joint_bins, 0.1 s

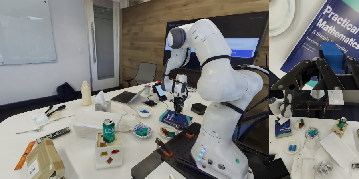R joints -20 43 -20 -122 37 160 61, 378 -382 94, -1 -1 -100, 73 -68 0, 29. Camera -100 559 650, 69 -64 -34, -67 -74 4

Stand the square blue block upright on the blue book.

128 128 128 129 127 128 128 0
